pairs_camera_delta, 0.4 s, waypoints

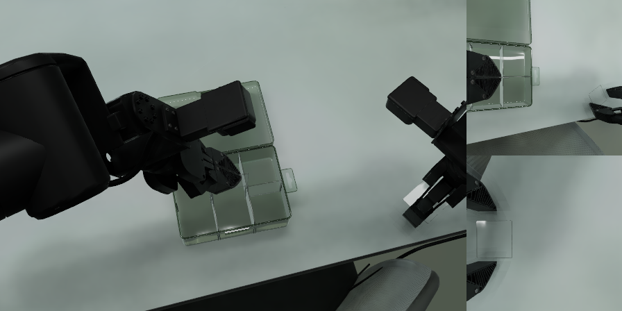R 294 66 871, 0 38 92, 76 -61 25, 66. L -5 29 783, 49 24 84, 20 91 -37, 1. Camera 845, 0 -38 -93

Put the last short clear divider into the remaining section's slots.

R: position x=-1 y=+3 z=+6 rotation rx=-0.1 ry=+0.0 rz=+0.0 grip=-30 | L: position x=-3 y=+2 z=+7 rotation rx=-0.3 ry=+0.0 rz=+0.2 grip=-1
